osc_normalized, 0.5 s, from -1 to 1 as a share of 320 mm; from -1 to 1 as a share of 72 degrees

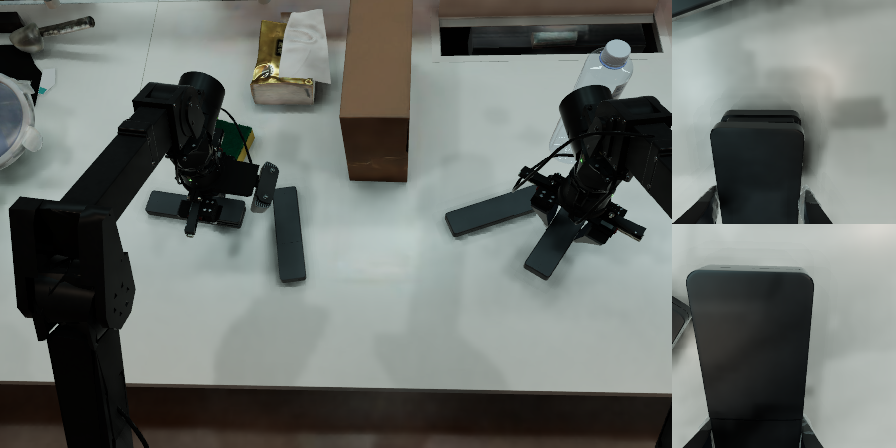R 378 -254 49, -3 0 -100, -57 -82 2, 38. L 425 246 31, -2 1 -100, -99 16 2, 37. Camera -1 4 864, 43 7 -90, 3 -100 -6

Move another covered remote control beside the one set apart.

[0.014, -0.050, -0.111, -0.003, 0.002, -0.102, 0.38, 0.000, 0.000, 0.000, 0.000, 0.000, 0.000, 0.39]
